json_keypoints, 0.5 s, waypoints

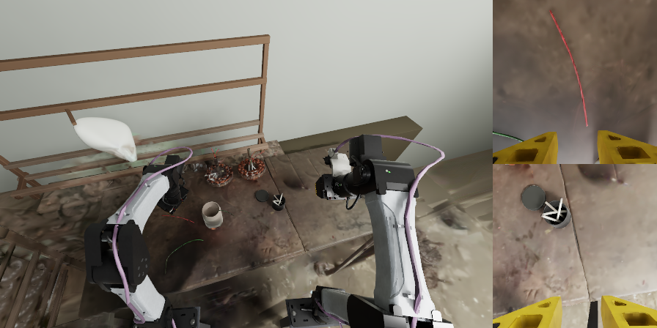R 275 -267 306, 47 12 -88, 1 -99 -13, 23. L 357 246 120, 12 18 -98, 85 -53 1, 24. Camera -44 -8 817, 65 -4 -76, -7 -100 0
{"right": {"points": [218.8, -280.8, 411.0, 274.8, -245.7, 308.5, 275.2, -288.2, 303.1]}, "left": {"points": [342.6, 223.8, 237.3, 376.0, 234.1, 120.4, 338.5, 257.7, 120.2]}}

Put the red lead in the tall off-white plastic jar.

{"right": {"points": [218.8, -291.0, 413.1, 275.1, -268.8, 307.3, 275.4, -311.7, 307.2]}, "left": {"points": [352.9, 221.0, 230.4, 386.0, 237.1, 114.1, 346.9, 255.6, 113.6]}}
